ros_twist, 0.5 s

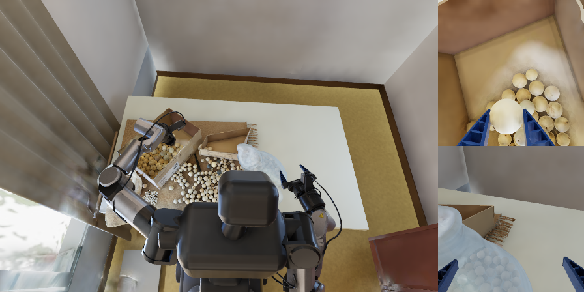R 334 -305 236, 92 29 -28, 31 -95 2, 101. L 531 305 185, 42 -15 -89, -77 -58 -27, 29. Camera -102 42 1315, 46 0 -89, 2 -100 1

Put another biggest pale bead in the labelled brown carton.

right_twist: {linear: {x: 0.000, y: 0.000, z: 0.000}, angular: {x: 0.00, y: 0.00, z: 0.00}}
right_gripper: {position: 0.101}
left_twist: {linear: {x: 0.037, y: 0.087, z: -0.205}, angular: {x: -0.04, y: -0.02, z: 0.59}}
left_gripper: {position: 0.022}
